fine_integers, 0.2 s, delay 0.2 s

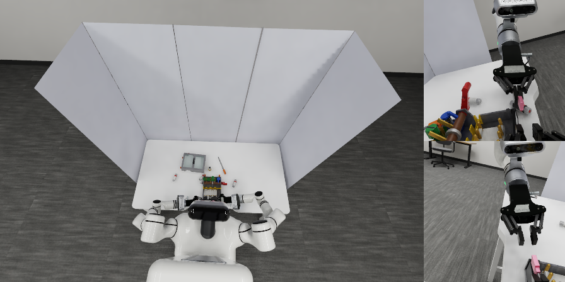R 234 -38 90, -1 88 -48, 96 14 24, 3. L 222 52 92, 22 -92 -33, -96 -15 -24, 18. Camera -82 -11 1504, 50 2 -87, 6 -100 1
23351,-3836,8964,-13570,-18259,-10715,301,22178,5164,9174,15194,-15506,13214,1804

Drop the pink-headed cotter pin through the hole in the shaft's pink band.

23357,-3844,8956,-13546,-18263,-10707,0,22336,1006,10119,15241,-15659,13266,1736
